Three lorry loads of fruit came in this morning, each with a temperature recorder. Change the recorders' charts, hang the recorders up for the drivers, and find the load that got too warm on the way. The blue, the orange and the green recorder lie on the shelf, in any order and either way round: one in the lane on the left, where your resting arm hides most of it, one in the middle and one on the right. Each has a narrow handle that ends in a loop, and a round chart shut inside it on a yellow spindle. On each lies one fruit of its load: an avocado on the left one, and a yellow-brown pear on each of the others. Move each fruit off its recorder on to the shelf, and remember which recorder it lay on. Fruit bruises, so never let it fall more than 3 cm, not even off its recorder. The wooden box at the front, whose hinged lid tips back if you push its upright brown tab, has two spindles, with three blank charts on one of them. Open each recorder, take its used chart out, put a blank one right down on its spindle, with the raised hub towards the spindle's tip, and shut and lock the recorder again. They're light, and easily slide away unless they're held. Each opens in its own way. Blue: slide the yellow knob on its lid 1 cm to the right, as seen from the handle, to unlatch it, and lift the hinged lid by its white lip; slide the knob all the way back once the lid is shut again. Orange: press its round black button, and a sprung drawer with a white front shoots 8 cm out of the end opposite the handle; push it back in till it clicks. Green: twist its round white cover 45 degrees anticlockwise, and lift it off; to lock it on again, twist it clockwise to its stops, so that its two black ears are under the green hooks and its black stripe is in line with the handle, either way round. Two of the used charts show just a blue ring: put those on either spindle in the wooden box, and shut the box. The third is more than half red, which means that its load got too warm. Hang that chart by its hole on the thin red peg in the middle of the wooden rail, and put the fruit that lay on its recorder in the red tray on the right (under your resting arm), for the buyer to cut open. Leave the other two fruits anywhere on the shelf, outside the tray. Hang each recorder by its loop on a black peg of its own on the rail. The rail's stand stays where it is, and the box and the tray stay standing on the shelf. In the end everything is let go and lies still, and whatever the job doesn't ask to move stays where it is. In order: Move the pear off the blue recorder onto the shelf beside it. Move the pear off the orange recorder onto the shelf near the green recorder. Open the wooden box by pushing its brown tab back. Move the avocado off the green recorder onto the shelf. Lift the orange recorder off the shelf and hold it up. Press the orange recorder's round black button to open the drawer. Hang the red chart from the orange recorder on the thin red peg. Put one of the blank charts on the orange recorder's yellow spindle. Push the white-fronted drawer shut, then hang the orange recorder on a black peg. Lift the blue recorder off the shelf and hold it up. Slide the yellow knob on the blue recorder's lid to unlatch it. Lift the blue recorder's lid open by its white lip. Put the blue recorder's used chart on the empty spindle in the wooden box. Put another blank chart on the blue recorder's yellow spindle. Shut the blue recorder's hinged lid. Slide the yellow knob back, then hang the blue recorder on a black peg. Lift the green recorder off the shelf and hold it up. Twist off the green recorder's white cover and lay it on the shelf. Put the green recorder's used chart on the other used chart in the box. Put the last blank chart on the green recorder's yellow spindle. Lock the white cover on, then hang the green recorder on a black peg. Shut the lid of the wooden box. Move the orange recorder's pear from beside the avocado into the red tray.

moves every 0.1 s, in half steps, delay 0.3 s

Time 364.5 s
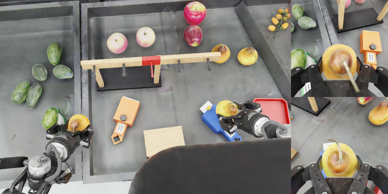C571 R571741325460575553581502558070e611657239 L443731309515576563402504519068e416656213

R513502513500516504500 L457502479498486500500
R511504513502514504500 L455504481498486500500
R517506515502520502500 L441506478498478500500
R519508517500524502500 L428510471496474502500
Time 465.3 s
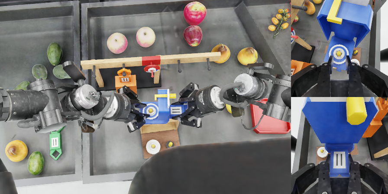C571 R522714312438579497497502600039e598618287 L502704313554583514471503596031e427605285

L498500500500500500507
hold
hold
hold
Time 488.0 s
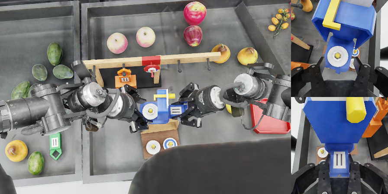C571 R522714312438579497497502600039e597618287 L503702313553584510474504596066e422615282

L540394523506516496500
L567410523506516500500
L582426524506516504500e582442532
L563456513504512504500e573448523
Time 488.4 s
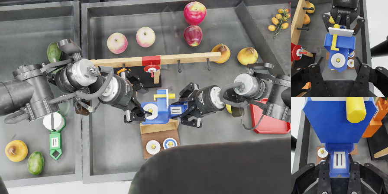C571 R522714312438579497497502600039e597618287 L506682314555584503488504599066e423603283

L531480508504506506500
L516494503
L516494503500502504500
L516496503e532474502
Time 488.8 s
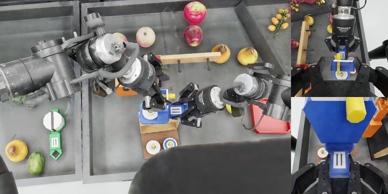C571 R522714312438579497497502600039e597618287 L518672317552585501495502600066e433594287

L516494503500502502500e534470502
L508494505
L506496502
hold
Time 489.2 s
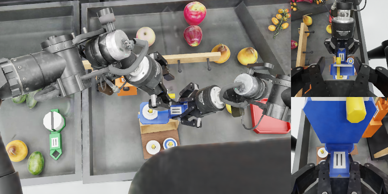C571 R522714312438579497497502600039e597618287 L521672317550586500496503600066e438592287

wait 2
L500498500500500500495
L500498500500500500495
L500500500500500500490
L500500500500500500490
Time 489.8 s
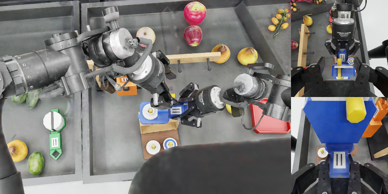C571 R522714312438579497497502600039e597618287 L521671318550586500497502600065e440590287

L500500500500500500490
L500500500500500500490
L500500500500500500490
L500500500500500500490
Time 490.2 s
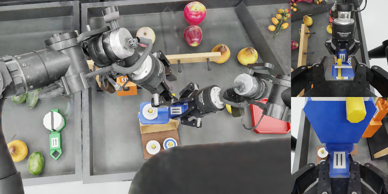C571 R522714312438579497497502600039e597618287 L521671318550586500497502600052e440590287

L500500500500500500490
L500500500500500500490
L500500500500500500492
L500500500500500500495
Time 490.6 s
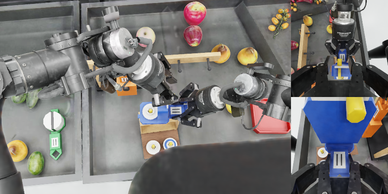C571 R522714312438579497497502600039e597618287 L521671318550586500497502600039e440590287

hold
hold
hold
hold
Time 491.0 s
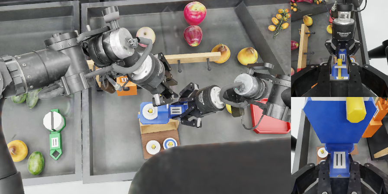C571 R522714312438579497497502600039e597618287 L521671318550586500497502600031e440590287

L504508500
L508516501
L514528499
L516534499500502500500
L508524497e518502503
L498512498e510492501
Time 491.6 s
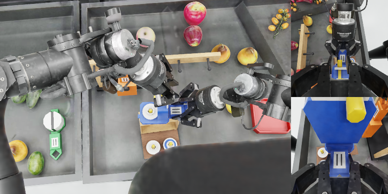C571 R522714312438579497497502600039e597618287 L523674318550586500497502600031e441591288

L478504502
L462504499
L442512500
L432518497
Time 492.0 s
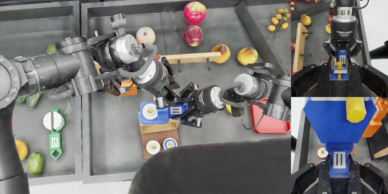C571 R522714312438579497497502600039e597618287 L523677318551586499498502600031e442592288

L452514499
L456522499
L448534496
L454530497
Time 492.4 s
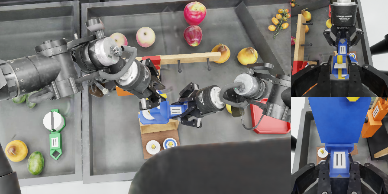C571 R522714312438579497497502600039e597618287 L512680318550586500498502600031e435592287

L462536495498498498500
L460550497
L464544495
L474546498
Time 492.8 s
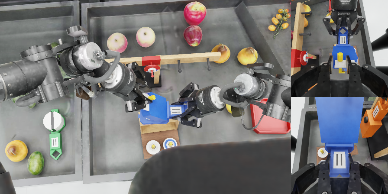C571 R522714312438579497497502600039e597618287 L504685318551586500498501600031e430594285

L476560500
L482548497
L494536496
L500538500e516520507
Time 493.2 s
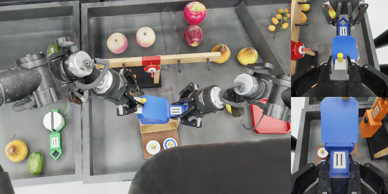C571 R522714312438579497497502600039e597618287 L497696318551586500498501600031e428599285

L498538496e518518507
L500528496
L502518498
L500514498
